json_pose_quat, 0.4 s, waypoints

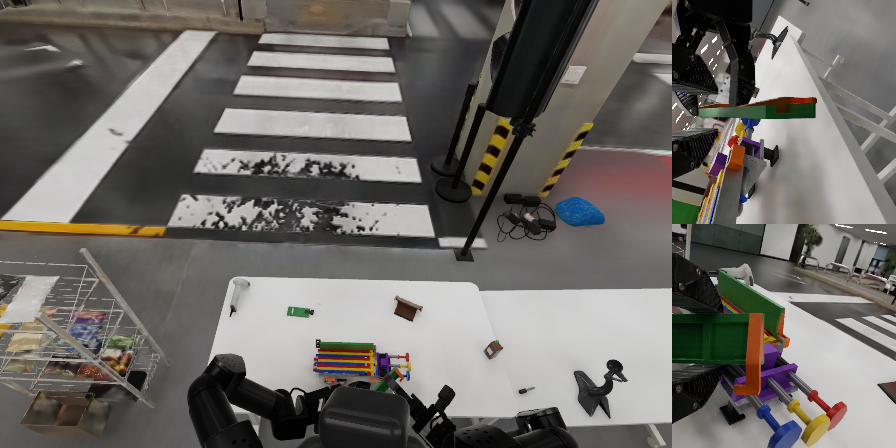R 342 -168 116, 78 49 -39, -15 -47 -87, 45. L 308 -94 127, 33 -85 -40, 78 49 -39, 32. Camera -95 78 1398, 69 -4 -72, -2 -100 3
{"right": {"position": [0.342, -0.168, 0.116], "rotation": [0.435, -0.786, 0.281, -0.339], "gripper": 0.045}, "left": {"position": [0.308, -0.094, 0.127], "rotation": [0.373, 0.309, 0.778, -0.401], "gripper": 0.032}}

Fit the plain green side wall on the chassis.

{"right": {"rotation": [0.434, -0.786, 0.280, -0.339], "gripper": 0.000}, "left": {"position": [0.314, -0.107, 0.121], "rotation": [0.373, 0.308, 0.778, -0.401]}}
